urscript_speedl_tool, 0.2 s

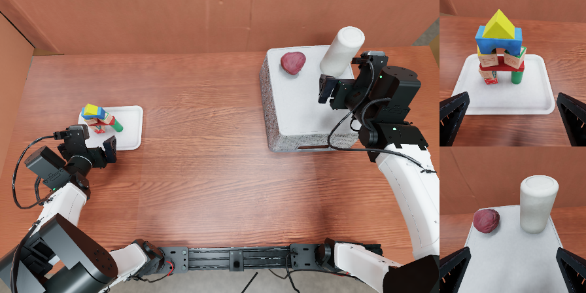R 306 529 376, -4 48 88, 100 8 1, 100. L -396 667 268, -1 53 85, 100 -1 2, 100. Camera 784, -2 94 35, 100 3 0

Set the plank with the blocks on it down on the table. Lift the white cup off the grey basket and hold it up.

speedl(in_tool([0.044, 0.027, 0.039, -0.11, -0.08, 0.00]), a=5) # right
rq_move(1) # right
speedl(in_tool([0.002, -0.010, 0.003, 0.02, -0.02, 0.01]), a=5) # left
rq_move(0) # left
